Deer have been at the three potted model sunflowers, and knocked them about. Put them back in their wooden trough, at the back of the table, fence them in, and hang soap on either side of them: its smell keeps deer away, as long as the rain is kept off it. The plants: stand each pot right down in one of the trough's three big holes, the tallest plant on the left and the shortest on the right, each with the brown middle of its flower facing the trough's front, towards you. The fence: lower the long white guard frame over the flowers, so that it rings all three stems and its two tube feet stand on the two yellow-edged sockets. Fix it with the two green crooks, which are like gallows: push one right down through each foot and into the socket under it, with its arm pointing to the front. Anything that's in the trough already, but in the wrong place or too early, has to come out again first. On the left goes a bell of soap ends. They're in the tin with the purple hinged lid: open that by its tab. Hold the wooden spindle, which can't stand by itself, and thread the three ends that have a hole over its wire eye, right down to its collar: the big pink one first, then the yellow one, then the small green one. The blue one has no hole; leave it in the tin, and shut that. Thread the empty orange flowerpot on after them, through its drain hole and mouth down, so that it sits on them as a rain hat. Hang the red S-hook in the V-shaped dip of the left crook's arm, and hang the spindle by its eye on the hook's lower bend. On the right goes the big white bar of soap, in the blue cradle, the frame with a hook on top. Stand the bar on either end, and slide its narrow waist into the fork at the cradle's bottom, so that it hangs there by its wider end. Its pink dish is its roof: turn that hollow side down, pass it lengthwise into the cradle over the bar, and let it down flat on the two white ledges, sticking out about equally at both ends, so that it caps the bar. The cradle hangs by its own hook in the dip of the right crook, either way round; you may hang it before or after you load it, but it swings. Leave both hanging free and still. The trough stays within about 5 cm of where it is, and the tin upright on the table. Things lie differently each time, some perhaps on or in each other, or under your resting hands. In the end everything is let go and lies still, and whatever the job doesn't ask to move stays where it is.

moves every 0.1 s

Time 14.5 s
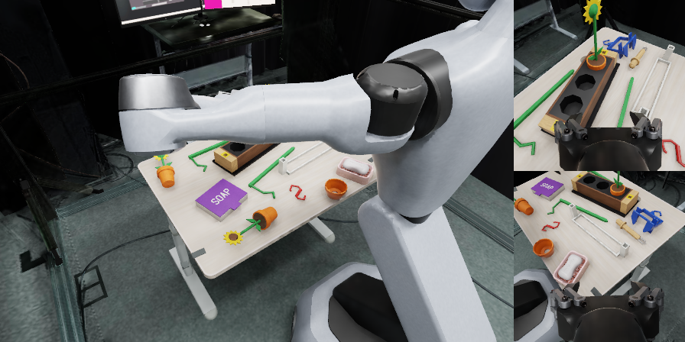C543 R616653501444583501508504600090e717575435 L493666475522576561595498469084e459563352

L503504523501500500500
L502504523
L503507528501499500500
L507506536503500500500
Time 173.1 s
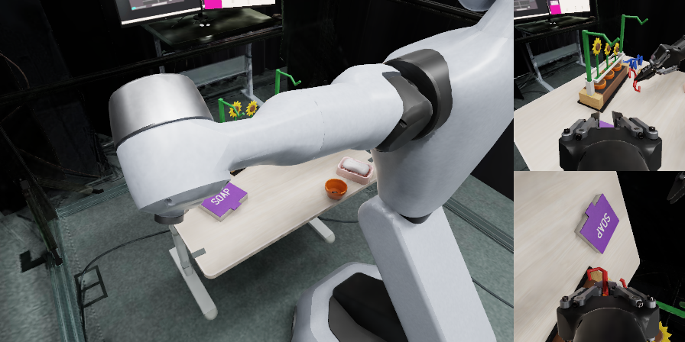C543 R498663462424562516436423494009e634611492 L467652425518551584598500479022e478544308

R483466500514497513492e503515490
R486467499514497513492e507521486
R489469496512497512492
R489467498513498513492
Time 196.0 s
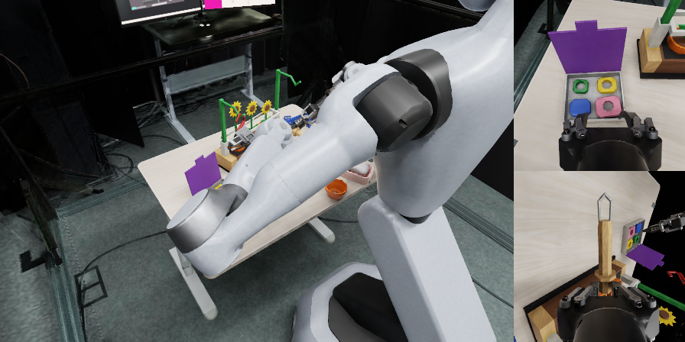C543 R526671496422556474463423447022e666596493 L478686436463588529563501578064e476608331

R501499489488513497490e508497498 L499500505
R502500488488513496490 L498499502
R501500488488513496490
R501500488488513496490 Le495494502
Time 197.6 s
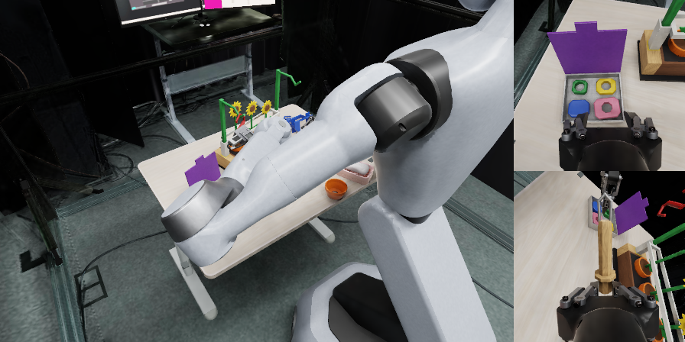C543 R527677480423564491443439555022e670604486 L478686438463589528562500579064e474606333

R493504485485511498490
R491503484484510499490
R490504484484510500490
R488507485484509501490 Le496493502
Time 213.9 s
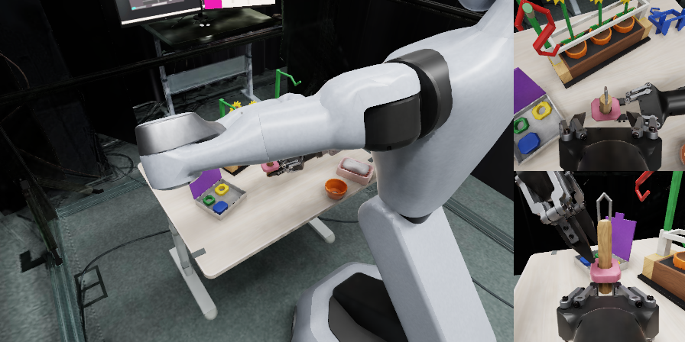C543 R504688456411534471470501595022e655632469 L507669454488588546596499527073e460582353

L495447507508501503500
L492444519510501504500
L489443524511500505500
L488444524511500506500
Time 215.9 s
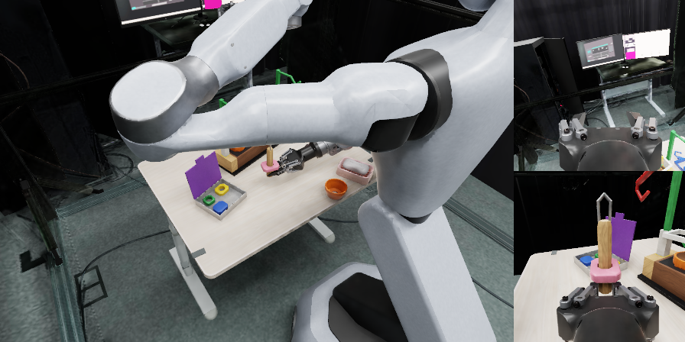C543 R504688456411534471470501595022e655632469 L478567479459539582591512539073e459561346

L476512476494494498500e505492476
L481519479494495498500
L485526482494495497500
L488532483493496496500
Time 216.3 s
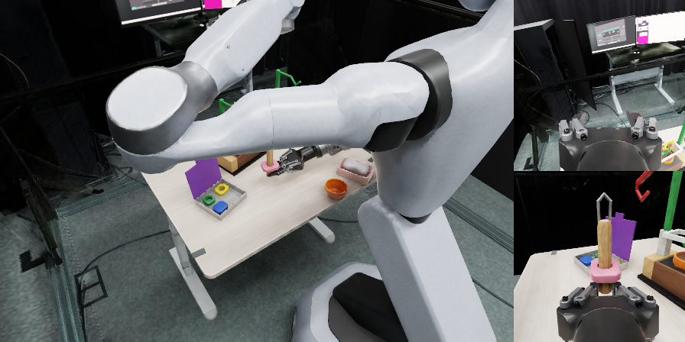C543 R504688456411534471470501595022e655632469 L471576471455548576589512545073e461560339

L492523489495497497500
L493523489495497497500
L492529487493497496500e503497491
L490535485492496496500e503498490
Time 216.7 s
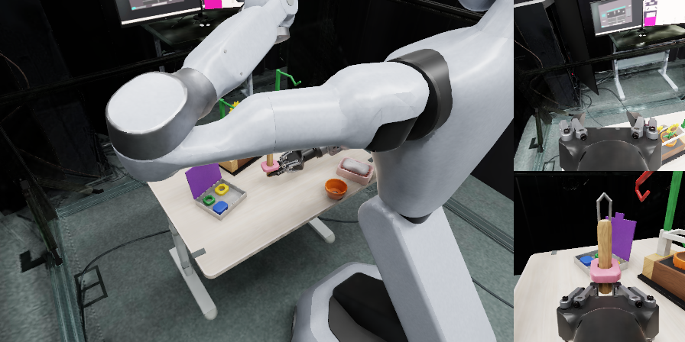C543 R504688456411534471470501595022e655632469 L468587467455557569587512547073e462561336

L492521490496497498500
L494522490496498497500
L493530487494497496500
L492536485493496495500
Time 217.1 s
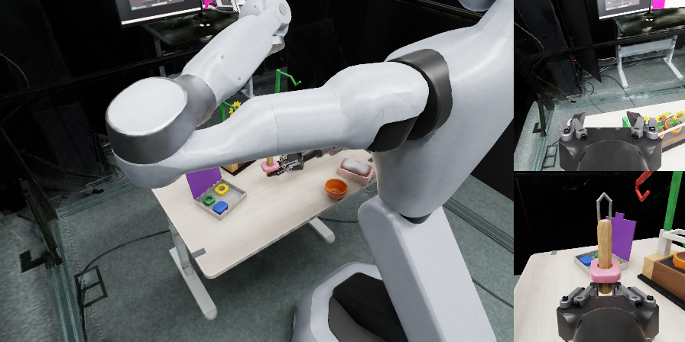C543 R504688456411534471470501595022e655632469 L465597462455563563586511550073e462561334

L494524489495497497500
L495524489496497497500
L495530487495496496500
L494536484493496495500
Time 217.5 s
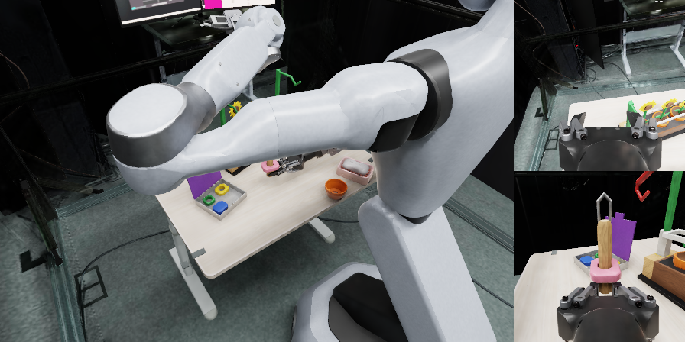C543 R504688456411534471470501595022e655632469 L464608458456570557584510553073e463562333

L495524489495497497500
L496524489496497497500
L497530487495497496500e501498497
L496536484494496495500e501498498
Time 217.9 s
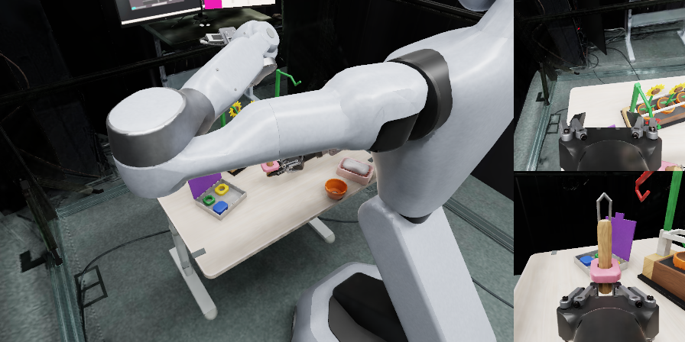C543 R504688456411534471470501595022e655632469 L463620453458576550583510556073e463563332

L496522489496497497500
L498522490496497497500
L500530487496496496500
L500537484495496496500
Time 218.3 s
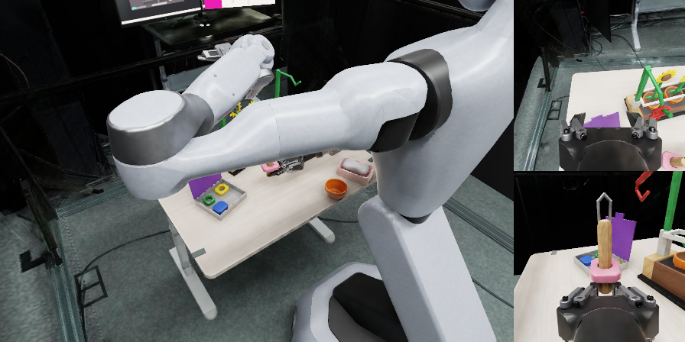C543 R504688456411534471470501595022e655632469 L462629449459580544580509559073e463563332

L500525489496497497500
L500524489496497497500
L501530488496496497500
L502536486495496496500
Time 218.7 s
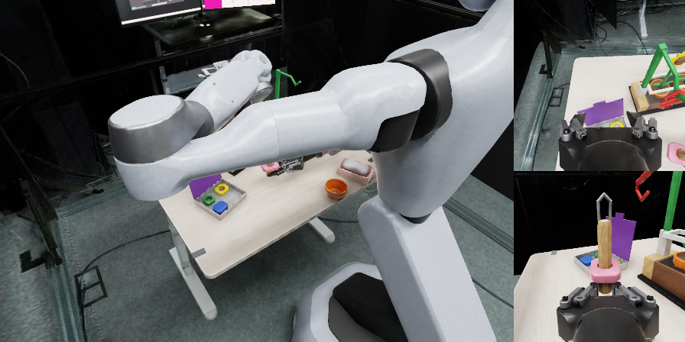C543 R504688456411534471470501595022e655632469 L462642444461584537577509563073e463565333

L502525491496497497500
L501524492497497497500
L502531491497496496500
L503537488496495496500
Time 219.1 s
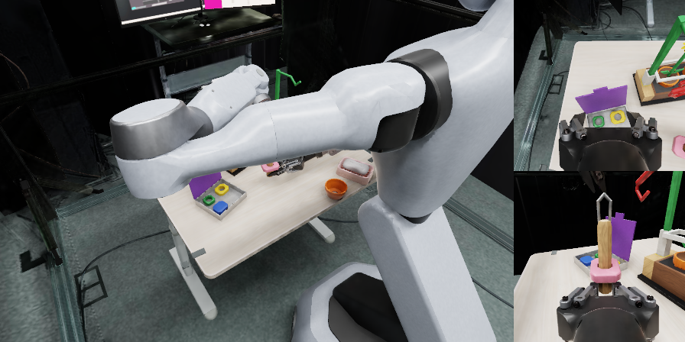C543 R504688456411534471470501595022e655632469 L463653441463588531574508567073e462567335

L502525492497497498500
L503525496498497498500
L503532498499495497500
L505539496499495497500
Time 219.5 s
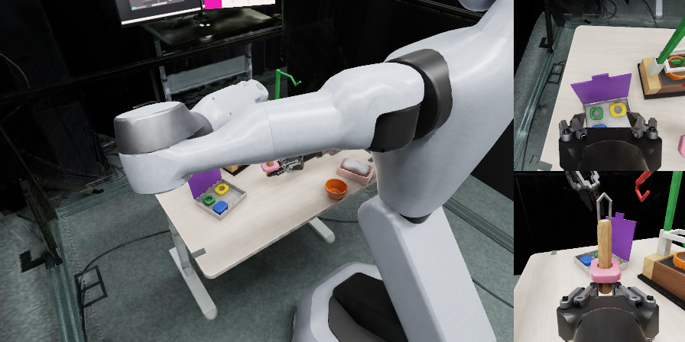C543 R504688456411534471470501595022e655632469 L464663439465589527571506570073e461569338

L502526497499497498500
L504524503500496499500
L504525510503495500500
L506527508502496499500
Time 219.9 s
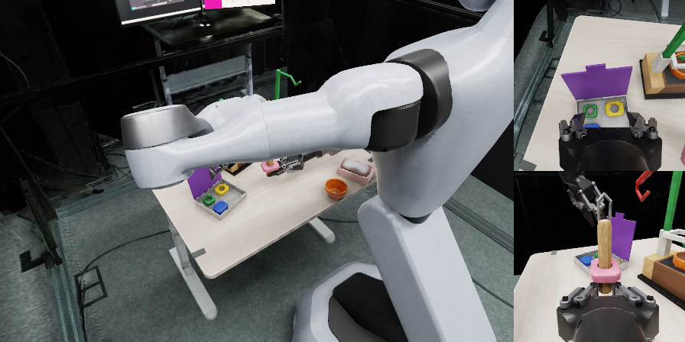C543 R504688456411534471470501595022e655632469 L466675442464589527566503575073e460573345

L503522506501497499500
L502514505501498500500
L502511504501498500500e501511505
L502510504e501511504
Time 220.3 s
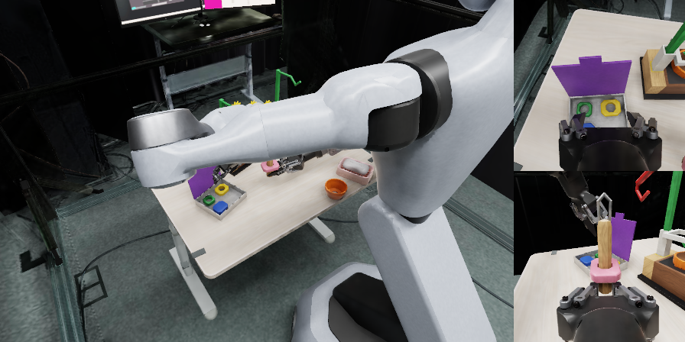C543 R504688456411534471470501595022e655632469 L467681444464589527564502577073e460577348

L501509504501498500500
L500507504
L501506504501499500500
L500506505502499500500
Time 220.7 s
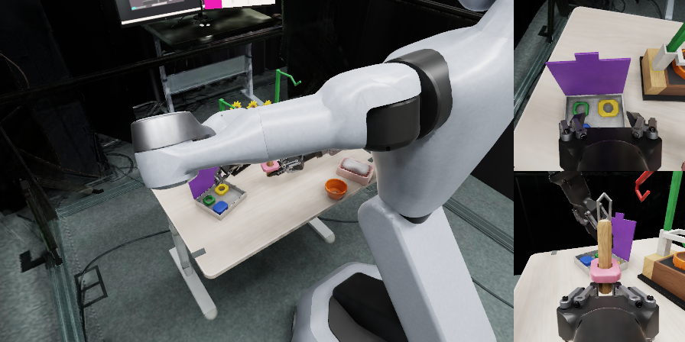C543 R504688456411534471470501595022e655632469 L467684446463589528562501579073e460579351

L501506504501498500500
L501506502
L501503501
hold
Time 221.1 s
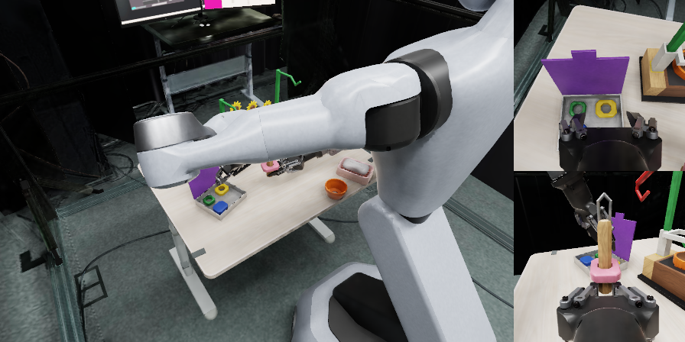C543 R504688456411534471470501595022e655632469 L468686447463589528561500579073e460581352

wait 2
L497512502501500500494
L495522504501500500494
L496519500499500500488
L496514501499500501488
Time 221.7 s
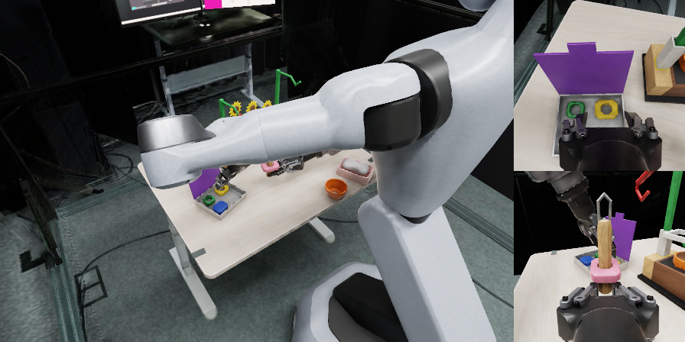C543 R504688456411534471470501595022e655632469 L466692448463588528560500580066e461583354

L496514504500500501490
L497516502500500500495
L497513501
L497509501
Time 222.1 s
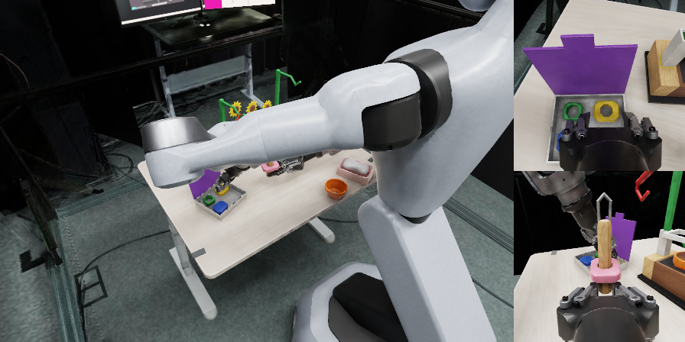C543 R504688456411534471470501595022e655632469 L465697449463588528560500580057e461585357

L498507502
L498507502e502507499
L498507501e502507499
L497507502
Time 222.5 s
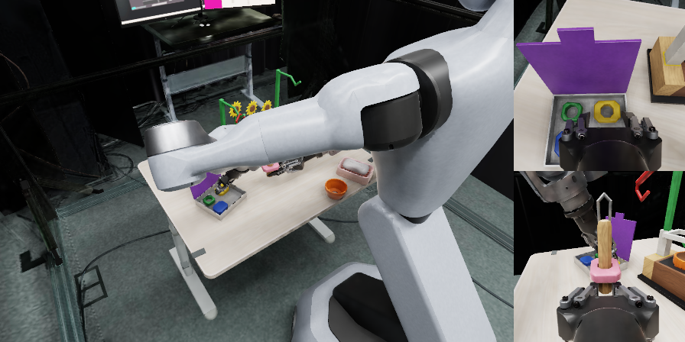C543 R504688456411534471470501595022e655632469 L464700449462588528560500580057e462587357

L497505503
L499502502
hold
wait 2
L500500501501500500494
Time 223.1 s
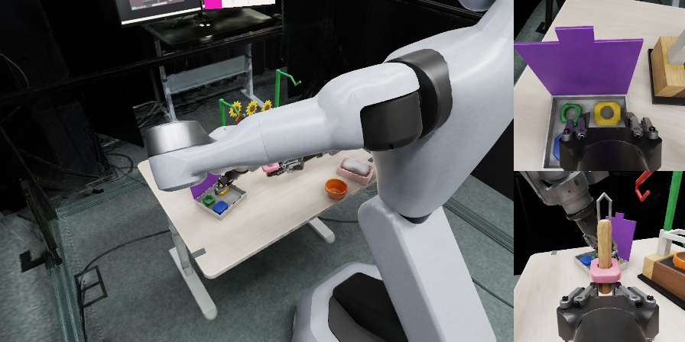C543 R504688456411534471470501595022e655632469 L464701450462588528560500580056e462588357

L500500501501500500494
L500500500500500500488
L499499500500500500488
L499499500500500500488
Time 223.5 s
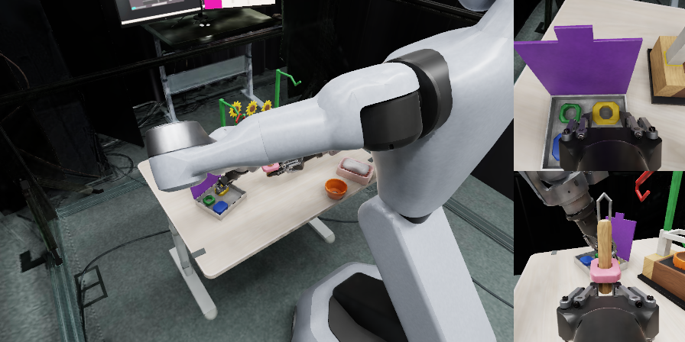C543 R504688456411534471470501595022e655632469 L464701450463588529560500580048e462588357

L500499500500500500488
L499499500500500500494
L499499500500500500494
L499499500500500500494
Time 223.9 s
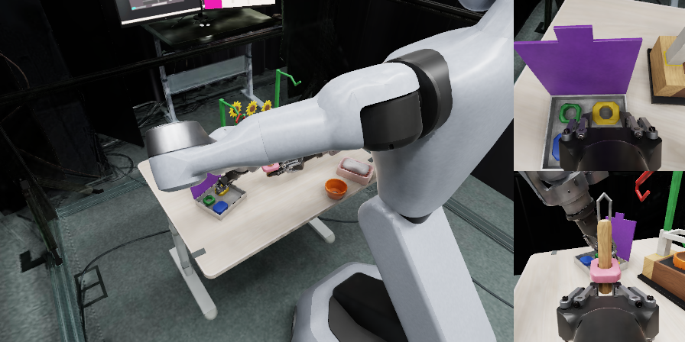C543 R504688456411534471470501595022e655632469 L464701450463588529561500580048e462588357

L499499500500500500504
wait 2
L500488500
L500477500
L500467502
L501465502
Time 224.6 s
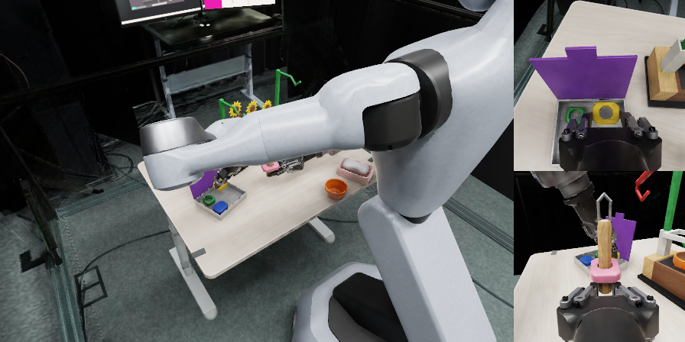C543 R504688456411534471470501595022e655632469 L463694449463588528560500580048e461585355

L508461502501502500500
L514458501501505500500
L525457501501509500500e500492483
L532457500501511500500e501494484
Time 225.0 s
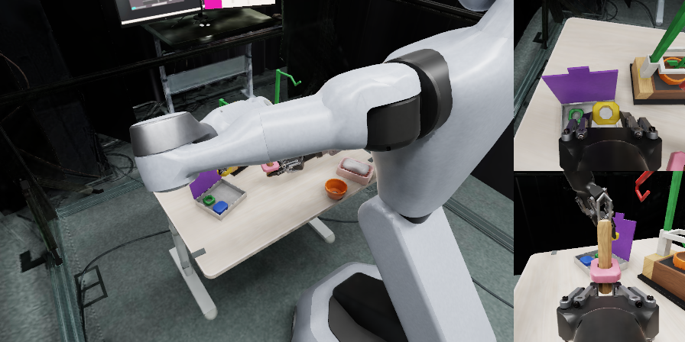C543 R504688456411534471470501595022e655632469 L470675449465588532567500574048e460579349

L536457500501512499500
L535456499500512499500
L532454500501512500500
L531454500501512500500
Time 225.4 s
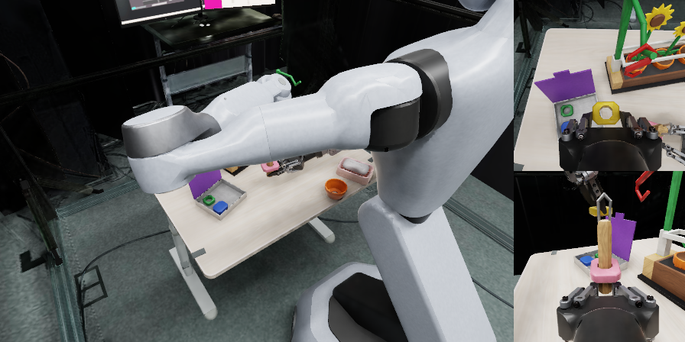C543 R504688456411534471470501595022e655632469 L484658448472589536579499561048e460575345

L532456499501512500500
L533456500501512501500
L533472499501512501500
L530487501502511500500
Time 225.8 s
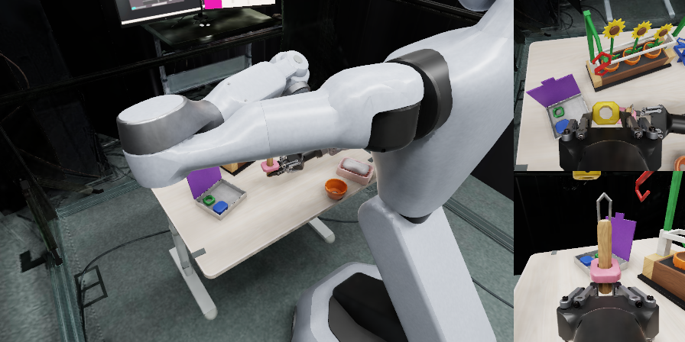C543 R504688456411534471470501595022e655632469 L497645447479589541588499548048e460571344

L526496499500509499500
L520497500500508500500
L512498500500505500500
L510501500500503500500
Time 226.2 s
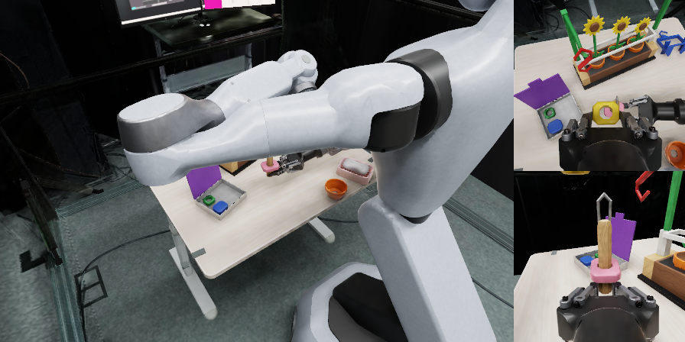C543 R504688456411534471470501595022e655632469 L503644447482589543592499540048e460571345

L511503500500503500500
L511505499500503500500e499494505
L509505498500503500500e499493504
L507504499500503500500
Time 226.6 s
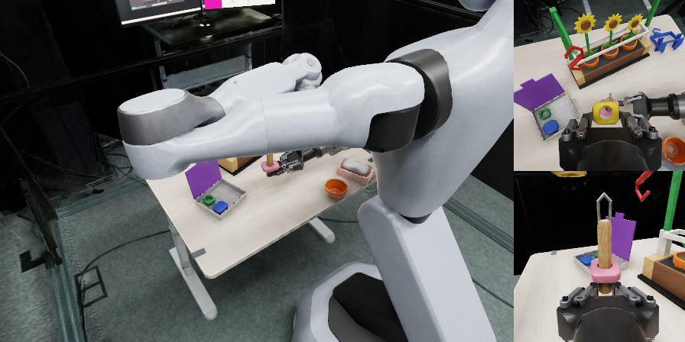C543 R504688456411534471470501595022e655632469 L507645447484588544593499536048e459570347

L508504499500503500500
L508504499
L507504499499502500500
L504503499
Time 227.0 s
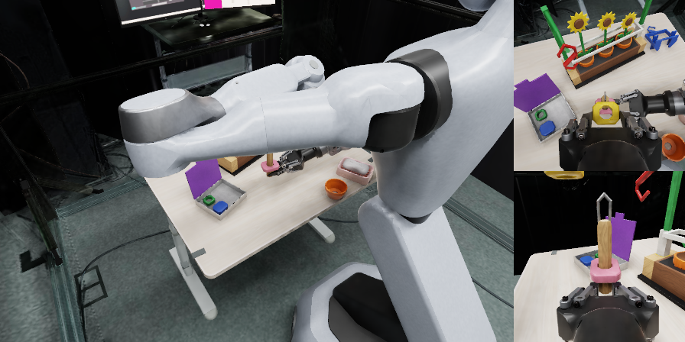C543 R504688456411534471470501595022e655632469 L510646447486588544594499533048e459570348

L501502499e500495501
L500502499e500495500
hold
hold
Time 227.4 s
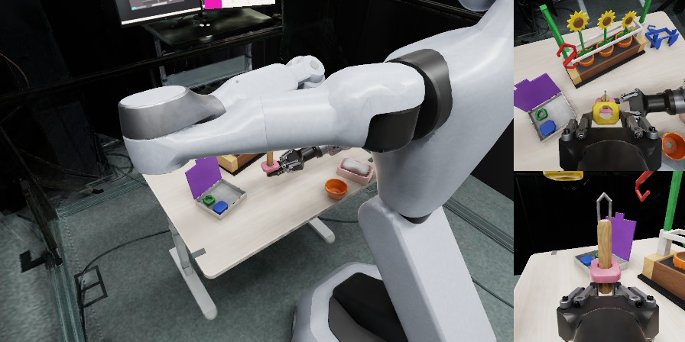C543 R504688456411534471470501595022e655632469 L510646446485589544594499533048e459569349

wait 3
L496501512
L492503524
L489506527
L490509526
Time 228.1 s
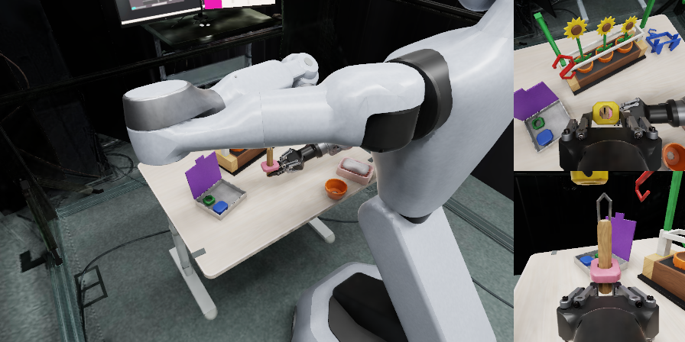C543 R504688456411534471470501595022e655632469 L507648455486589544594499533048e459570355

L494513515
L497517503
L500520498
L501520498
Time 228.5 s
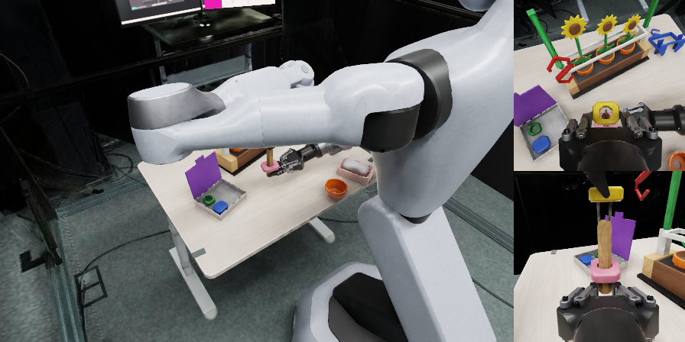C543 R504688456411534471470501595022e655632469 L506653458485588545594499533048e459572358

L501521498
R499499498 L501522497
L501522498
L501523498
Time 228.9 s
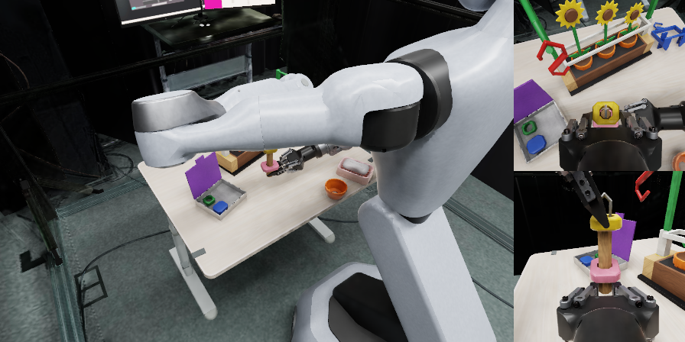C543 R503688456410534471470501595022e655632469 L506662458485588544594499533048e459575359

L501523498
L501521498
L501517498
L500510498
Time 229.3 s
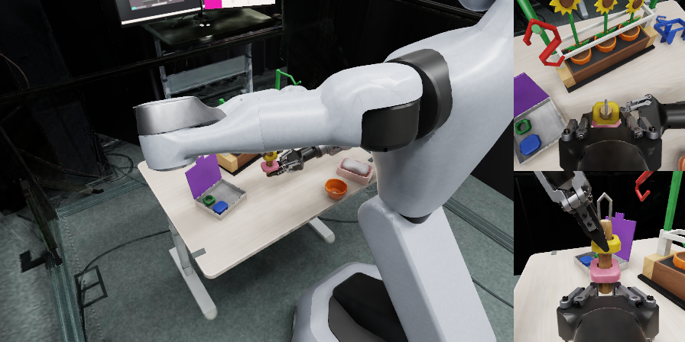C543 R503688455410534471470501595022e655632469 L506669458485589544594499533048e459578360

L500508499
L500508499
L501509499
L501509499
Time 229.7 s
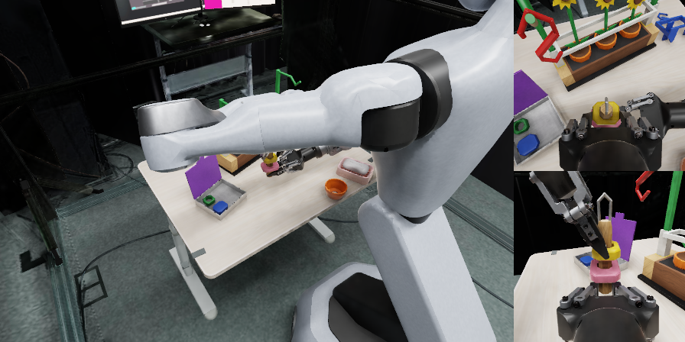C543 R504688455410534471470501595022e655632469 L506672458485589544594499533048e460579360

L501509499
L501509499
L501506499
L500503499
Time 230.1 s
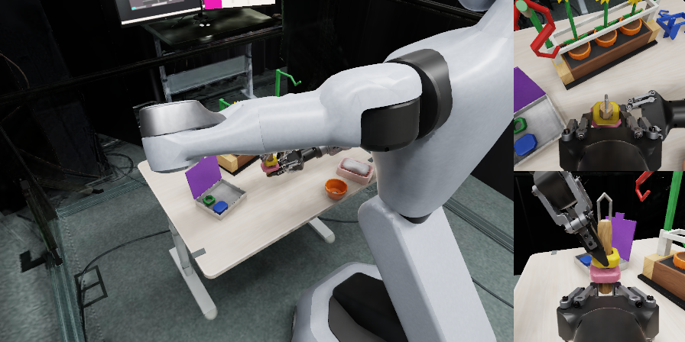C543 R504688455410534471470501595022e655632469 L506674458485589544594499533048e460580361

hold
hold
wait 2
L500501499500501500516
L500501499500501500516
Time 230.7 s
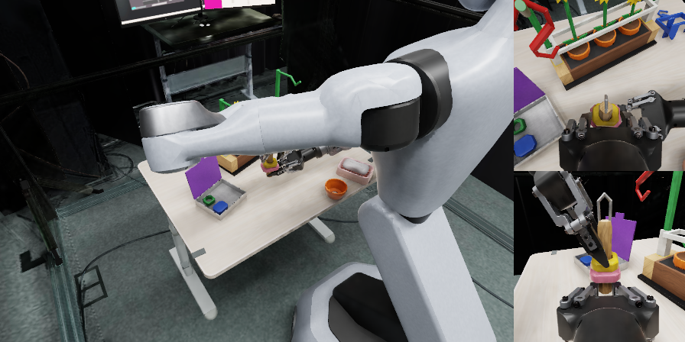C543 R504688455410534471470501595022e655632469 L506674458486588544595499532055e460580361

L500501498499500500512
hold
hold
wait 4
L501490495
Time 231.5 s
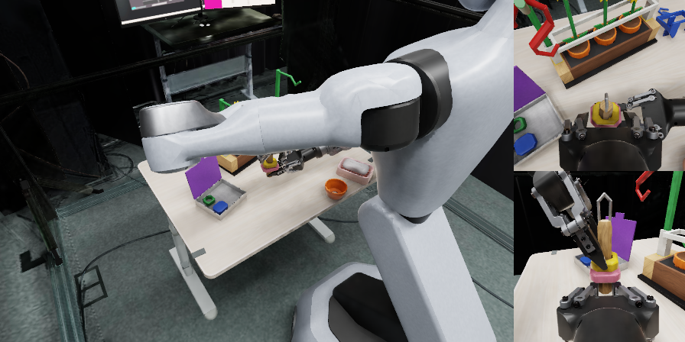C543 R504688455411534471470501595022e655632469 L506675457486589544595499532062e460580361

L502480490
L497479480501499499500
L492483472501498499500
L492488471499498499500
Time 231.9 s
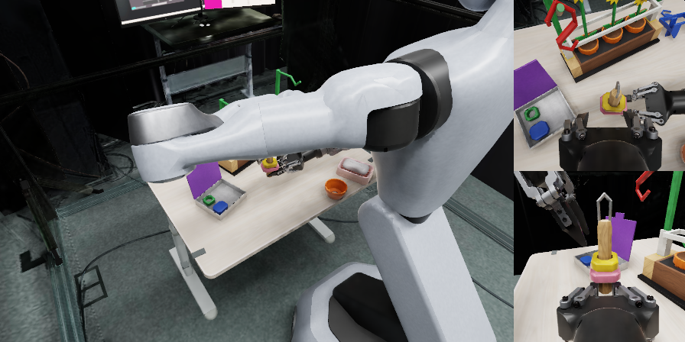C543 R504688455411534471470501595022e655632469 L504668448485589543594499535062e460576350

L490503476498496497500
L484516478497492495500e505500474
L479523476495490495500
L486514486497494496500
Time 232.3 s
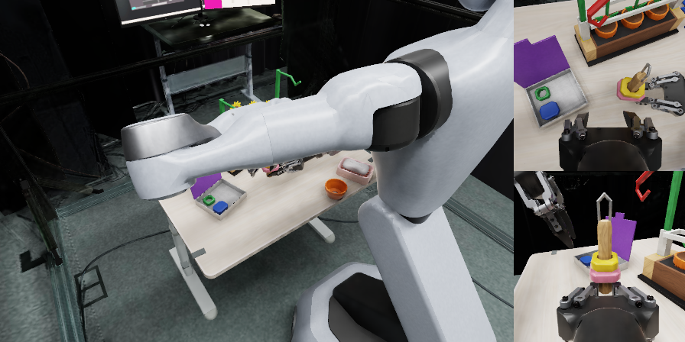C543 R504688455411534471470501595022e655632469 L498673439487592537590495543062e461575340

L481511490499493499500
L473513489500490500500
L468516486500489500500
L479510490500493500500
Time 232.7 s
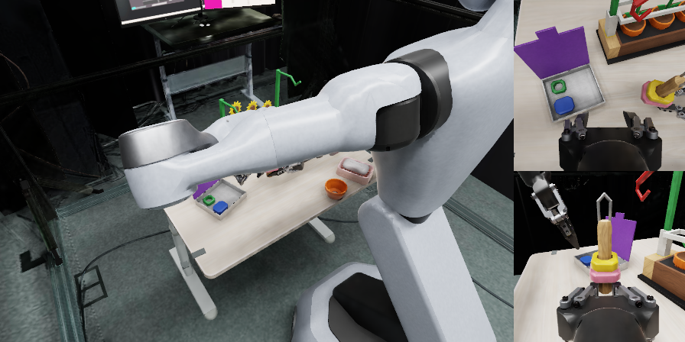C543 R504688455411534471470501595022e655632469 L488677435483592535584495554062e462574335

L478508494501494501500
L471508498502493502500
L462511495501491504500
L475507497501494503500e503505494
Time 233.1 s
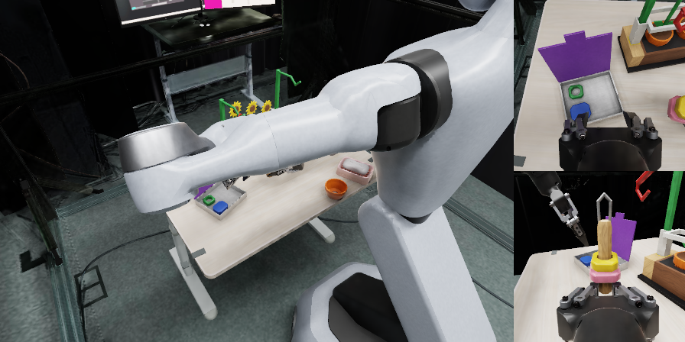C543 R504688455411534471470501595022e655632469 L477680435477591535579496562062e463574333

L477508497500495502500e503505494
L473507498501494502500
L471507498501494503500
L477506498501495503500
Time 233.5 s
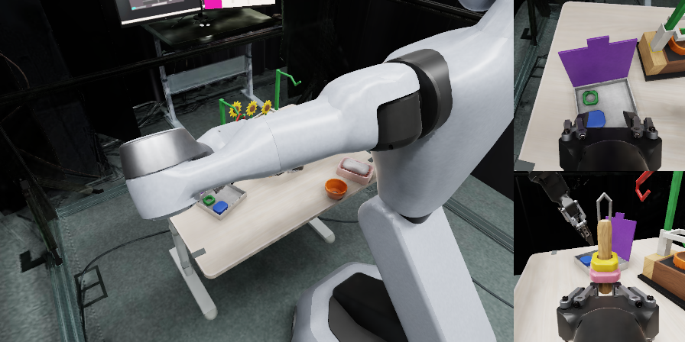C543 R504688455411534471470501595022e655632469 L467683434471589534574498568062e464575332

L485504499501497502500
L489504500
L489504500500498501500
L489503498
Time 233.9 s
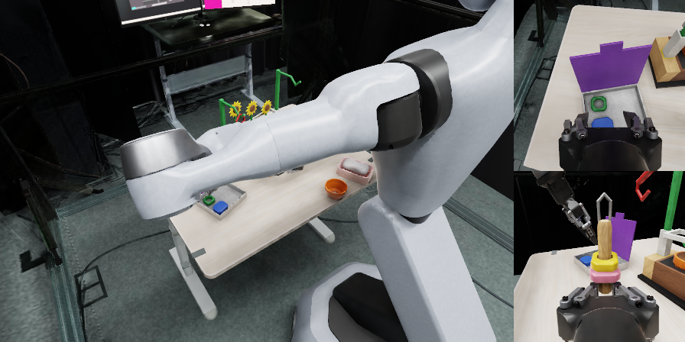C543 R504688455411534471470501595022e655632469 L462685434468589534572499570062e464575332

L493503499500498501500
L493503499
L493503499
L493503499500499500500
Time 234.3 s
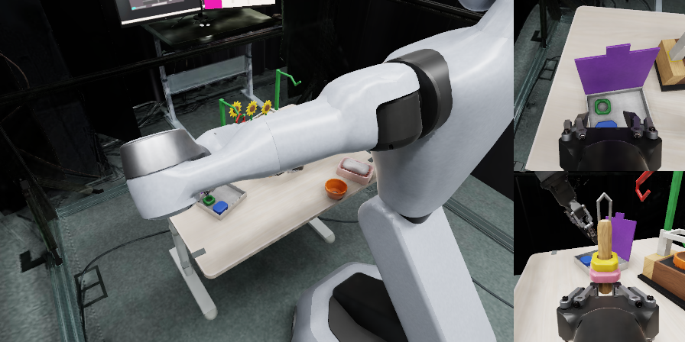C543 R504688455411534471470501595022e655632469 L459686434467588533570500571062e463576333

L493502499500498501500
L497501499
hold
hold
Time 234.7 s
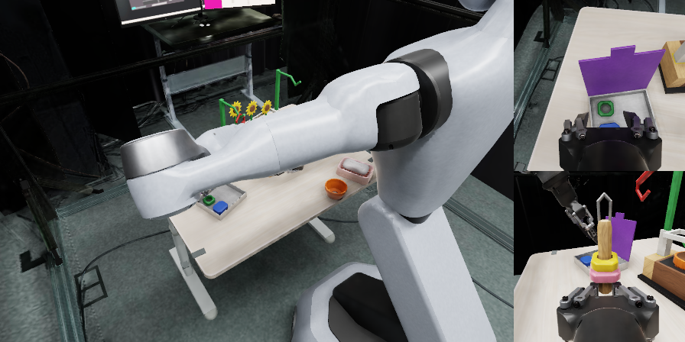C543 R504688455411534471470501595022e655632469 L458686434466588533569500572062e463576333

hold
L498512503500500500494
L496522505500500500494
L497519503500500500488
L497515501500500500488
